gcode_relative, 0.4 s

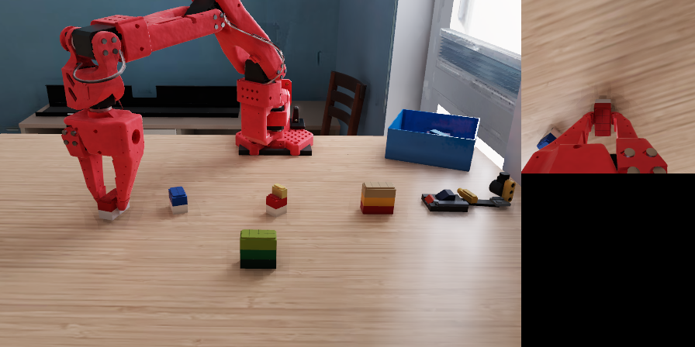R 196 -175 22, 0 0 -100, -32 -95 0, 16. Camera 652 -14 245, -92 -1 -40, -1 100 0

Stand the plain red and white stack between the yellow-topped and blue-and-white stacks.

G91 G1 X-1.1 Y0.5 Z25.4 A-0.5 B-0.6 C0.0 S10.8
